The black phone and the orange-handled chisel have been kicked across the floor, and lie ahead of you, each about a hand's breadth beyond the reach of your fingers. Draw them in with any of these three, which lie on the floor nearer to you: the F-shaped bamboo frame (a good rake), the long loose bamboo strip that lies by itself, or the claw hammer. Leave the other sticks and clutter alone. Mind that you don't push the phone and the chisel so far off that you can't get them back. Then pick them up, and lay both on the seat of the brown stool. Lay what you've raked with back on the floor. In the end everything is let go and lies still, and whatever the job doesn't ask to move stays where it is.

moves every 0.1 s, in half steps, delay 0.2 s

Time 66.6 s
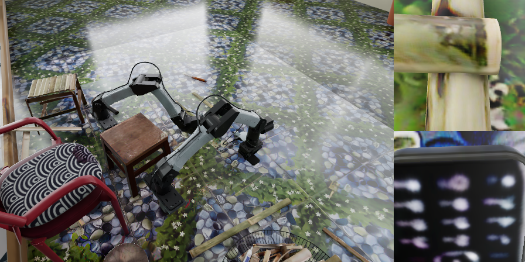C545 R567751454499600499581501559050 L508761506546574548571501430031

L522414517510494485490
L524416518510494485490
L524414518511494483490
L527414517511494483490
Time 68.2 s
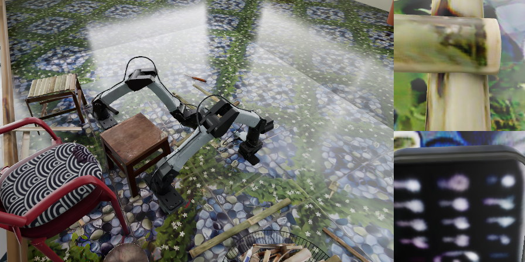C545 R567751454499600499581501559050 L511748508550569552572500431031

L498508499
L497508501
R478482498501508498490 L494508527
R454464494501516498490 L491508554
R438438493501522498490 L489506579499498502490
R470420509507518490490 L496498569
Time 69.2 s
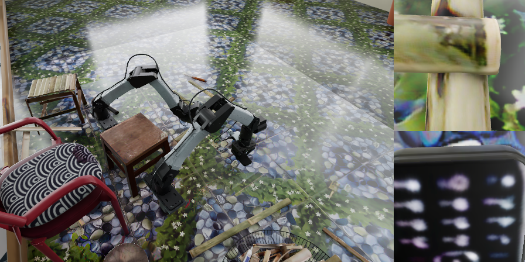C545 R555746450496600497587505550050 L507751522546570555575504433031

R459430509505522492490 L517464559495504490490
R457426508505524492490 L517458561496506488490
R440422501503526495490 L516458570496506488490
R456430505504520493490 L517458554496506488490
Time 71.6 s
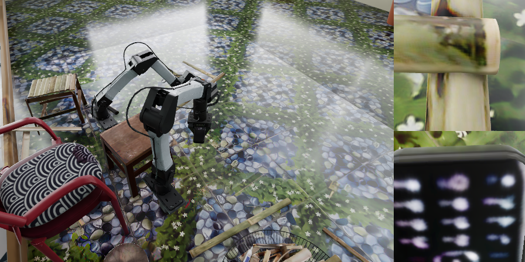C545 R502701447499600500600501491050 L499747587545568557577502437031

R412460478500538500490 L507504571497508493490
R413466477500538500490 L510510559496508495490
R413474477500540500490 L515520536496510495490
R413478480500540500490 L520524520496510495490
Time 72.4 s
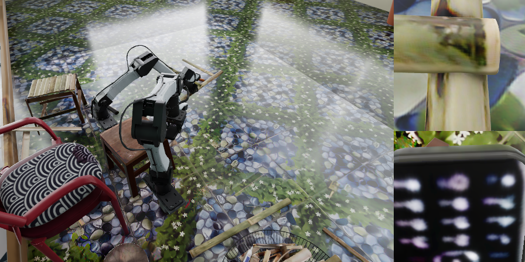C545 R474694444499600499594501467050 L497753603544569557577503437031

R445494486504536498490 L521514509498506492490
R445496489504538498490 L519506508499506490490
R440498490504538498490 L517498506501506487490
R423498491507538497490 L516498508504504486490
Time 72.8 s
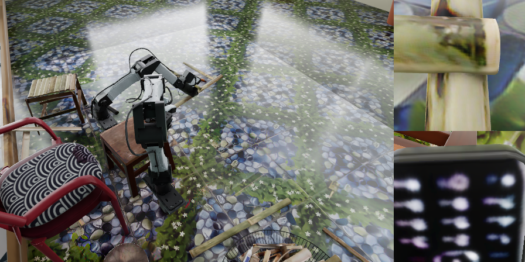C545 R460694441498600498589501454050 L497760603543571556577504436031

R442498494507532497490 L516498508504504486490
R444502497506536499490 L499502497501504487490
R438506500506538499490 L482506488500504488490
R428510501506536499490 L472504484499502490490
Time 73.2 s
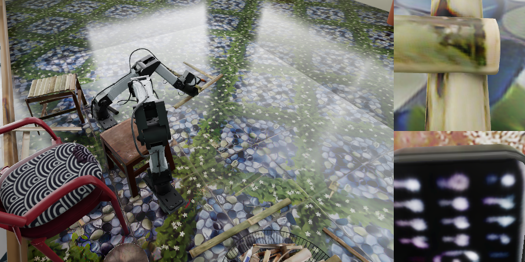C545 R450695439499600498583500445050 L497759603544570557577504436031

R438524503507530500490 L472478484501502487490
R457534508507528500490 L465466480500500488490
R477538509507522500490 L457466467499500490490
R487536513507514500490 L457466463500498488490
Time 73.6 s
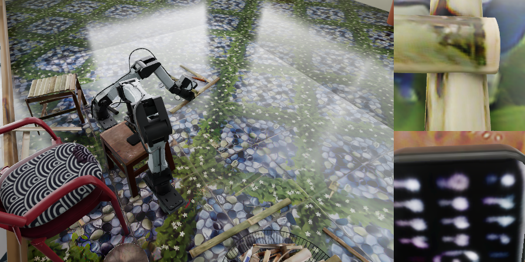C545 R439697437499600497576499435050 L491765599544570557577504436031

R493522515509508501490 L457468456500496488490
R493512515509504501490 L460470448500496488490
R496502514509502501490 L481470466500496488490
R495502511507502500490 L486470460500498488490
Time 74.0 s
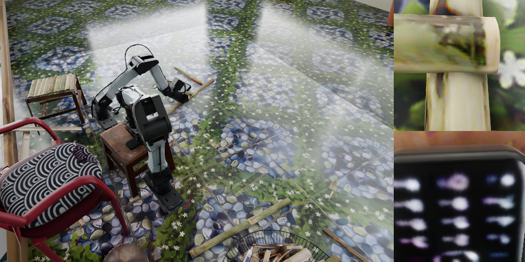C545 R437704437500600496570498429050 L481765592542570557578504437031

R497502508507502500490 L485472450499498487490
R497502508506502499490 L488470456499498487490
R498502506506500499524 L485472452499498487490
R498502506506500499524 L483474449499498487490
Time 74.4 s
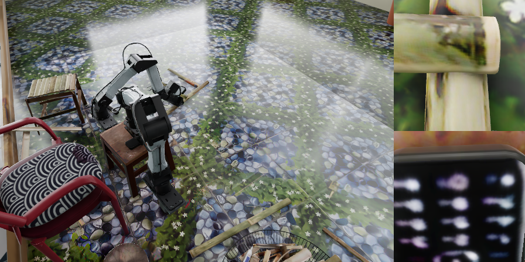C545 R437705438499600498569500428050 L471765584540571558580505440031

R498500506506500499521 L488474456499498487490
R498498506 L485474452499496487490
R498498506 L482476448499496487490
R500500507 L485476457500496488490
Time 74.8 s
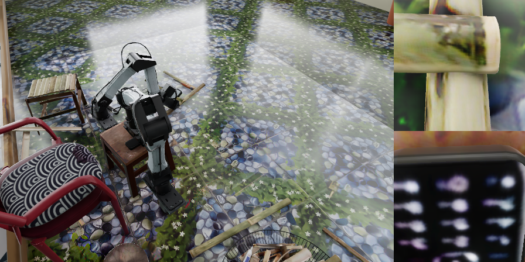C545 R437705438499600498569500427072 L465765576539571558580505441031

R501470506 L483478453500496488490
R505440503 L479480451499496487490
R505438503 L482478458498496489490
R512428500502502497500 L480478454498496489490
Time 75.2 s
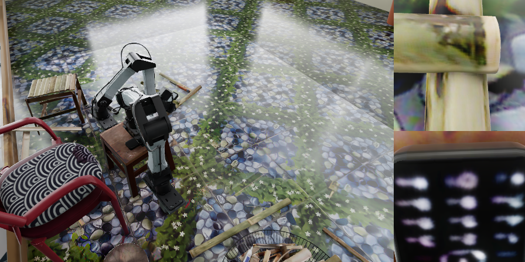C545 R436704438498600499569501428072 L459765567538571559581505442031

R524432492499506494500 L478480450498494489490
R525442490499506494500 L482482458499494487490
R543452492499516494500 L480484454498494489490
R560462491499526494500 L475486450498494489490
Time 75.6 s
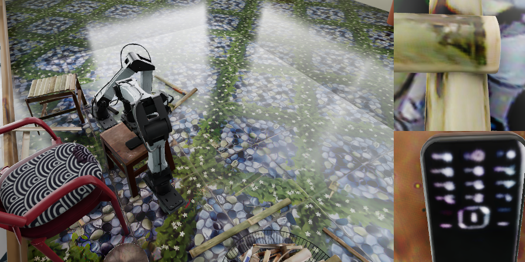C545 R435695439497600501569503427072 L453765559536572559582505443031

R558468495499524494500 L478486457498494489490
R564468496502528497507 L476488453497494491490
R572472499501534498507 L472490451497494491490
R587474499501542498507 L467492448497496493490
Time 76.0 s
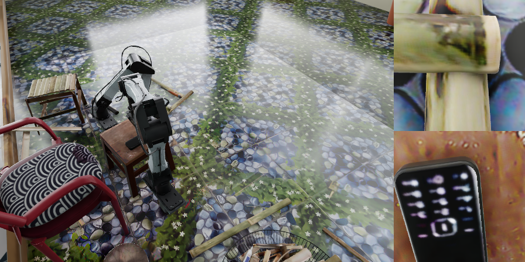C545 R441692439498600500561501421072 L447765552535572559583505444031

R590478497499544497500 L468494451496496495490
R588480493499542497505 L476494463496494495490
R586482492498542496500 L477496469496494495490
R586482492498540496505 L477498473496494495490
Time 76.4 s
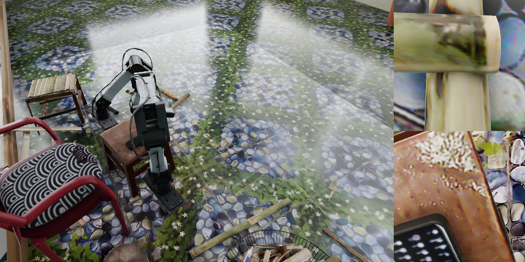C545 R455689441498600502541502409082 L440764543535573559583505444031

R586482492498540496500 L475498472498494496490
R587480494499540497506 L477494476498496499490
R585478498499538497500 L477492480497498501490
R579478499499536497505 L491474496499498497490
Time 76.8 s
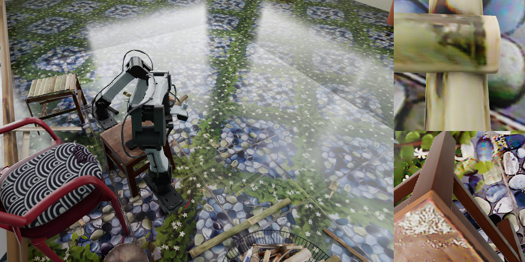C545 R469689440499600501515501401088 L437764538535573559583505445031

R570482498498530499500 L502460508
R559484498498524499500 L513454513500498493490
R548484495498518499500 L515458514500500493490
R537486495498514499500 L506472513499500497490
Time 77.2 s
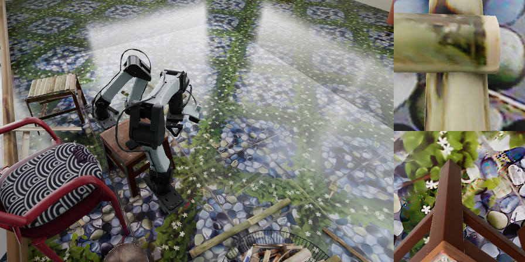C545 R481687441499600502493502400094 L436760537535573559583505445031

R529486495497510498500 L499480509497500501490
R525488495497508498500 L501484506497500501490
R524486496498508499500 L503484502
R525488495498510499500 L503486502497502498490
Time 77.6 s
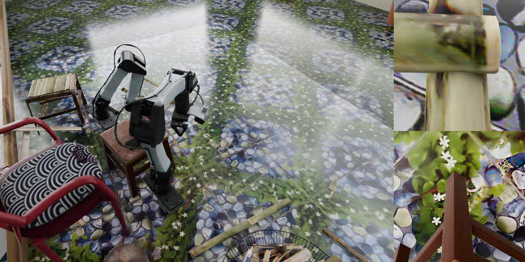C545 R486687441499600502484502401094 L438755540537570561584503446031

R525486495498510499500 L502486504
R524488496498508499500 L504486505498502496490
R517488496498506499500 L504488500
R510488495 L504494498
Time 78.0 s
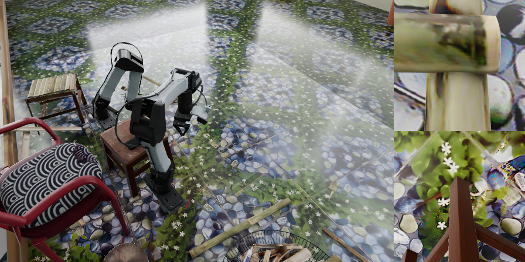C545 R489686441499600502479502402094 L438752541537569562584503446031

R508488495 L504496498
R508488495 L507496497
R508488495 L507496497
R508488495 L507496497
R506490494 L504496498
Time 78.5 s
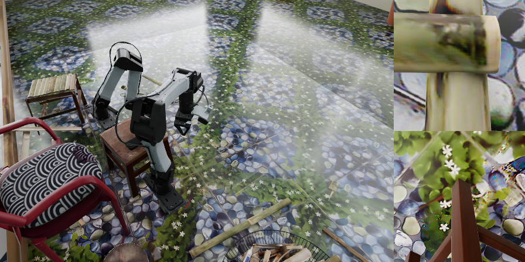C545 R490686441500600502478502402094 L438752541537569562584503446031

R503496495
R502500494
hold
hold
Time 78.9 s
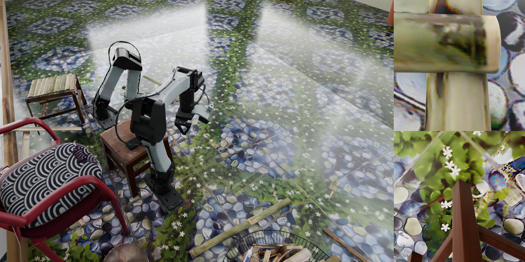C545 R491685441500600502477502403094 L439751541539569560584500445031

hold
hold
hold
L510520511500506500490
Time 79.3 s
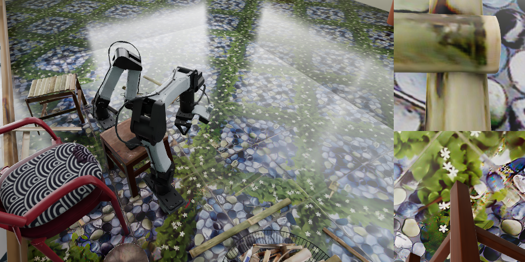C545 R491685440500600501477501403094 L439751541539570560584500445031

L520540520500512500490
L524556522500514500490
L529558514501516498490
L530546505503514492490
